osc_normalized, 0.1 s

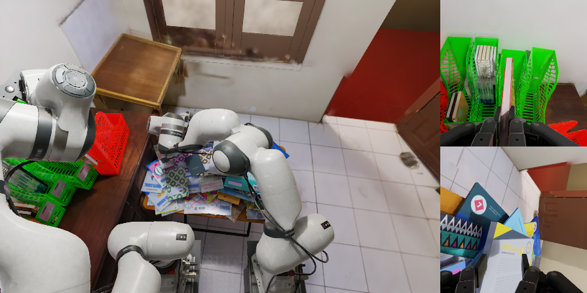R 566 55 136, 22 -79 -57, 19 -54 82, 48. L 243 531 613, 20 72 -66, 98 -18 10, 13. Camera -151 20 1129, 56 0 -83, 1 -100 1

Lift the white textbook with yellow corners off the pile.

[0.003, 0.017, -0.017, -0.013, -0.004, 0.006, -0.10, 0.000, 0.000, 0.000, 0.000, 0.000, 0.000, 0.99]
